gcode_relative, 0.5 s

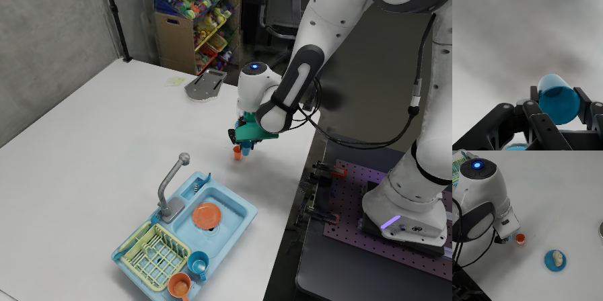R 481 -104 122, 2 -2 -100, 88 48 0, 42. Camera 299 539 884, 24 -60 -76, -93 -38 0

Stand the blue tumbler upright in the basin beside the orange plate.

G91 G1 X0.2 Y-0.2 Z-1.1 A-0.1 B0.1 C0.1 S1.3
